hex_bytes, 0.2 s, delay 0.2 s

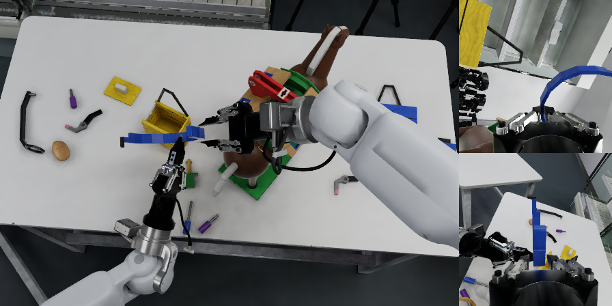R -52 796 337, -75 64 17, -6 -31 95, 29. L -101 874 358, 27 -43 86, -39 -87 -31, 6. Camera 1081, 0 94 35, 100 0 0

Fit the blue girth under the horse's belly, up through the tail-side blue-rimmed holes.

7F77FC8007FA7F87FDFFF800800800800800800B3D
